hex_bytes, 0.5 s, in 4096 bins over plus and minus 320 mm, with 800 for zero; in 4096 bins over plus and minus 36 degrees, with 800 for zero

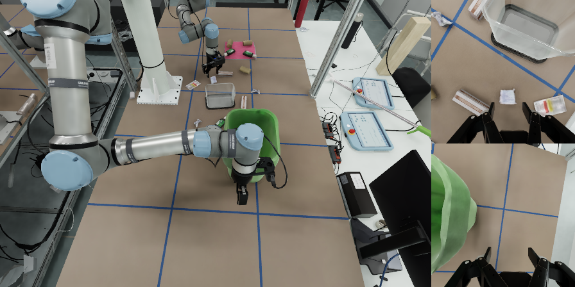R 77 792 320, -5 99 -14, 7 -13 -99, 88. L -28 964 1226, 0 100 0, -87 0 -49, 68. Camera 1021, -1 82 57, 100 1 0

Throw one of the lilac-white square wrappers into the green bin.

8008008008008008000008068088987FF80687B390
